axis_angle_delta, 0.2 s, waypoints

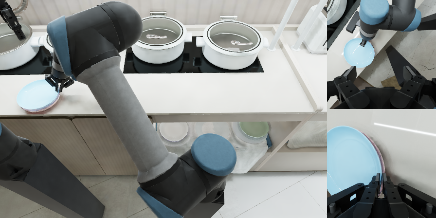R 400 364 547, -11 41 -90, 32 -85 -43, 5. L 326 325 915, -2 0 -100, -68 -73 2, 85. Camera -243 -224 1323, 59 6 -80, 10 -99 0

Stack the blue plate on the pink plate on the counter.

right position: -0.1 -0.1 -0.1; rotation: -0.95 0.30 0.04 0.1; gripper: 4.4
